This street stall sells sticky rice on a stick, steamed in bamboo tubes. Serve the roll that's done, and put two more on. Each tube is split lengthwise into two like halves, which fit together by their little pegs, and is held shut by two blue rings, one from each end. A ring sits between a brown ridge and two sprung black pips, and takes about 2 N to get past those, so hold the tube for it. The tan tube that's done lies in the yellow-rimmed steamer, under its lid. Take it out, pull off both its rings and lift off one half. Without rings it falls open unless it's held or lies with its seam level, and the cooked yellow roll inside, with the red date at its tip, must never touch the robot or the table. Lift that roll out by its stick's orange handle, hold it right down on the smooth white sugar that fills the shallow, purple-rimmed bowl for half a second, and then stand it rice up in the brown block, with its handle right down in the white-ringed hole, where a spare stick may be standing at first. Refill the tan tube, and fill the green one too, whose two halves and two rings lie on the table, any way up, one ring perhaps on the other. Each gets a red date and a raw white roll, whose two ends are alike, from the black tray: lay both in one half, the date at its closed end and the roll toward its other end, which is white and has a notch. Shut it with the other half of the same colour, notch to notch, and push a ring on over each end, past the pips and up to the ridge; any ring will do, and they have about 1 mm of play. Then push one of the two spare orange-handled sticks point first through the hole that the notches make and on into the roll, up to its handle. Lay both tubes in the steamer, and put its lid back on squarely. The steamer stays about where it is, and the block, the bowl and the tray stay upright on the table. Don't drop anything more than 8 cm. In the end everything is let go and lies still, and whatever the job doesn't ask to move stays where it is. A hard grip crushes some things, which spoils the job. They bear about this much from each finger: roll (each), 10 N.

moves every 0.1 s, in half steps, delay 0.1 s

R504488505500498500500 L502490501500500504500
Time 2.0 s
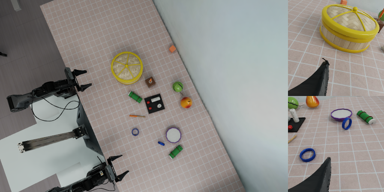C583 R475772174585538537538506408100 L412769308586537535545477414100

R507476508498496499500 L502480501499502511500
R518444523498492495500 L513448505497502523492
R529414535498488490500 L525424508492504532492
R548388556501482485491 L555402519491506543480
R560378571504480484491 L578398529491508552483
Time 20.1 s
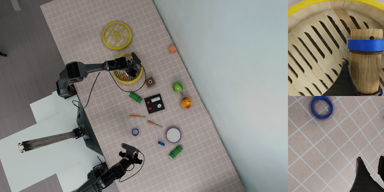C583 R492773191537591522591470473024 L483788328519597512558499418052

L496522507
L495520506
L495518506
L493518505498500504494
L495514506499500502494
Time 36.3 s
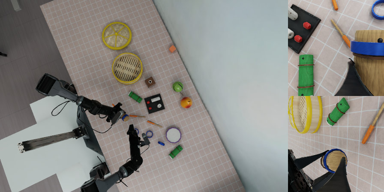C583 R484773229485563576521577440063 L468778248558580485442528424038

R452470527509518552500
R465478520506510537500
R476484512505504521500
R483486507504500509500
R487488504504498505500
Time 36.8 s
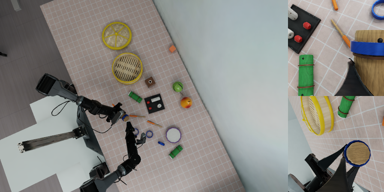C583 R478770233479555581490581442063 L468778248558580485442528424038

R487488504
R487488504
R488488505
R489490503
R495492502
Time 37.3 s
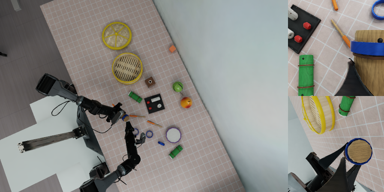C583 R477769233478554581489581443063 L468778248558580485442528424038

R497494501
hold
hold
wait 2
R501506507
R502510514502500496500
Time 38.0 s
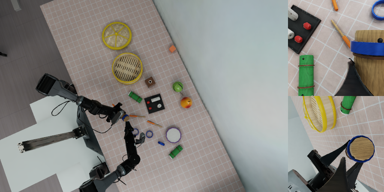C583 R476768234477553582489582444063 L468778248558580485442528424038

R500518527
R500530536501504498500
R499538538
R500538536
R501534532
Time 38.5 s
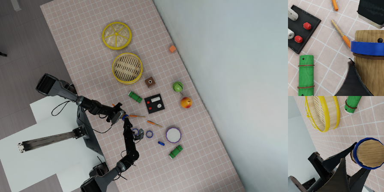C583 R474771240477551583489583446063 L468778248558580485442528424038

R501530528499504497500
R505526521
R506522514
R506520505
R506518501
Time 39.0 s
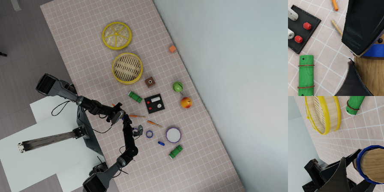C583 R473774245478550584489584447063 L468778248558580485442528424038

R506516501
R507516499
R505516498496500500495
R505514498496500500495
R505512498496502498490
R504506500498500499490
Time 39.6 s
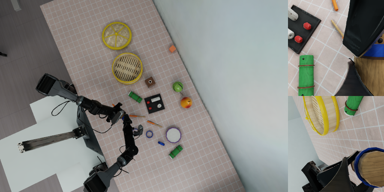C583 R474775245479551583488583446055 L468778248558580485442528424038

R503504499498500499490
R500502500500500500490
R500498500501500498490
R500498500501500498495
R500500500500500500495
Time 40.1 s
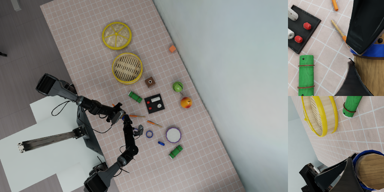C583 R474776245479552583489583445048 L469778248558580485442528424038

R502498496499500502495
R504498493499500502505
R507494490
R512490486
R521484477501500498500
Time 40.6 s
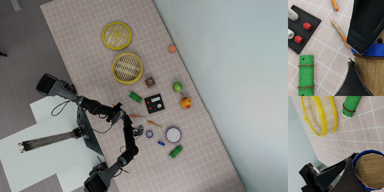C583 R474776244479552583488583445048 L469778248558580485442528424038

R532480469
R548482455498500483500 L496502503
R560484445496502469500 L495504504
R575496428490500450500 L490512502498494508500
R582502419486498435500 L485518499497488514500
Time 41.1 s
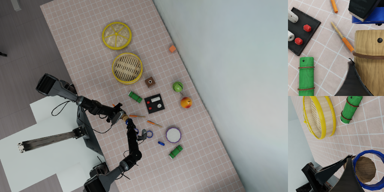C583 R483774236485556582499583444048 L469778248558580484441528424038

R594508404478494426500 L468536488492474532500
R602516393471492420500 L455554474488464545500
R603528382463488423500 L439566462487458556500
R605534379459484427500 L428570456490454560500
R602538377453480433500 L440554464493464548500
